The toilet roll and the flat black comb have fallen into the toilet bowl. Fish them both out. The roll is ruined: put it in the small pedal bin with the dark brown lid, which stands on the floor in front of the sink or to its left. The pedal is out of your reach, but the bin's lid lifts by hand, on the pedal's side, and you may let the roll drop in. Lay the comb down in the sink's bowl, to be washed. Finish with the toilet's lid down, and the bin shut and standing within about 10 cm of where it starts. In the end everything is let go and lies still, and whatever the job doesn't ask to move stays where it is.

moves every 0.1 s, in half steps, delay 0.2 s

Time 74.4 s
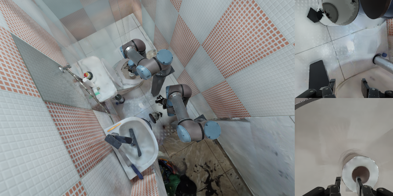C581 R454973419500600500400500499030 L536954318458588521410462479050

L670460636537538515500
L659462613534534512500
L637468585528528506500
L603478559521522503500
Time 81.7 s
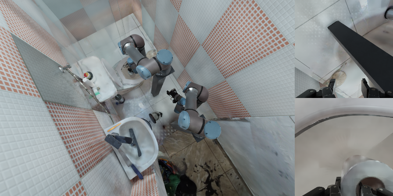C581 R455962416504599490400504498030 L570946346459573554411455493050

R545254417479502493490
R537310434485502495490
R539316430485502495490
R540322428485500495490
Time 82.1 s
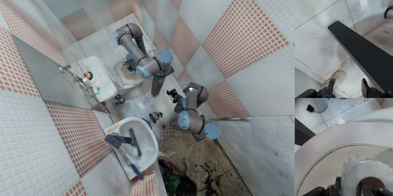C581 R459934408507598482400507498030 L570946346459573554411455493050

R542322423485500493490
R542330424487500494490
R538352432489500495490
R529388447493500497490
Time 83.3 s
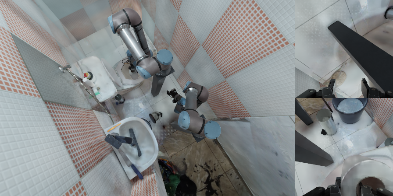C581 R469896391511595472401511498030 L570946346459573554411455493050

hold
R497502497
R493504490
R486506478503498499490
R477510463503496497490
R469516444506492496490
R463522423507490494490
R459526404510486493490
R458530386511484494490
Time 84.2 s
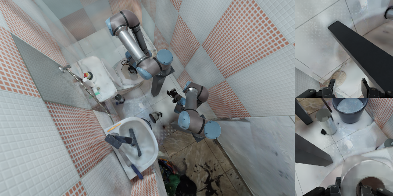C581 R466897388512596474401512496030 L570946346459573554411455493050

R460534367513482495490
R464538349515480496490
R471540330517480497490
R482542315517478497490
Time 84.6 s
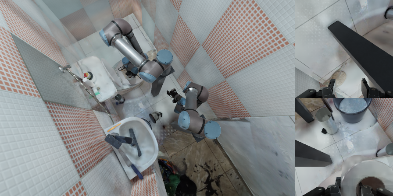C581 R460900375516596479401514491030 L570946346459573554411455493050

R496544300518478499490
R514546288519476502490
R533548282518476504490
R555548276517476506490
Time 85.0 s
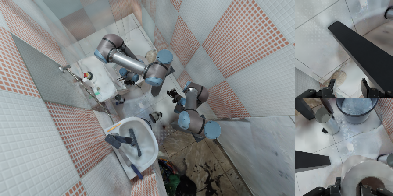C581 R457905354518597487403516483030 L570946346459573554411455493050

R579548277516474508490
R603548279513474510490
R625548287512474512490
R647548297509474513490
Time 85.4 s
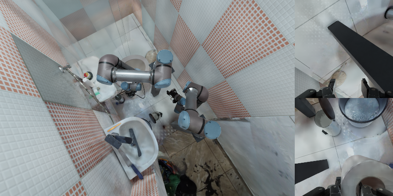C581 R462910327517598496405516474030 L570946346459573554411455493050

R664546312508476512490
R681546328505476513490
R693544349503476512490
R702542369500478513490
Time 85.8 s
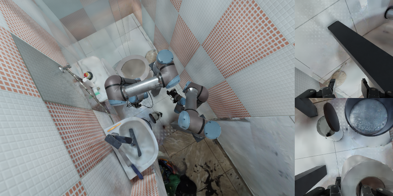C581 R477915301512599502407512465030 L570946346459573554411455493050

R707540391499478513490
R706538412497480512490
R700536434498480510490
R692534452496482509490
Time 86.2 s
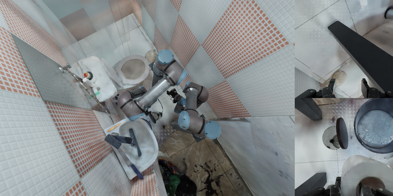C581 R501920284506600503410507456030 L570946346459573554411455493050

R680530469497484507490
R663528481496486505490
R643524491496488505490
R620520498497490503490
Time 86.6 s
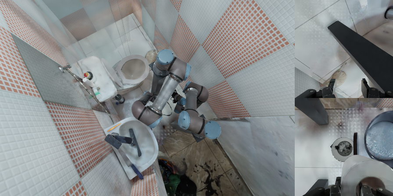C581 R524924277502600502414503449030 L570946346459573554411455493050

R595516504497492503490
R568512505497494501490
R543508507
R526506505
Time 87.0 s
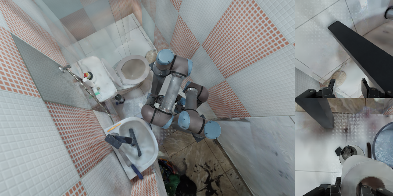C581 R539926275501600500416501445030 L570946346459573554411455493050

R514504504
R509504504
R505504504
R503504503
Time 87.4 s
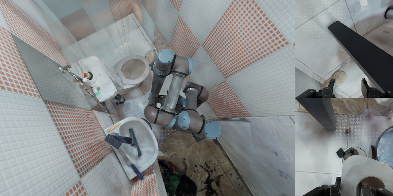C581 R543927276500600500417500444030 L570946346459573554411455493050

R502504505
R501502503
hold
hold
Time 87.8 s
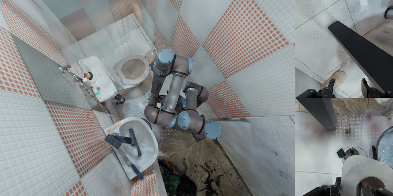C581 R543927276500600500417500444030 L570946346459573554411455493050

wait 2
R499512497
R498544495
R498590490
R497640488
R496682489
R499708493
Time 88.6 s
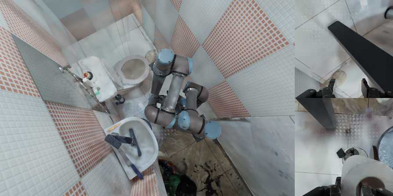C581 R543932275500600500417500444030 L570946346459573554411455493050

R500714500
R503704508
R505676513
R505632513
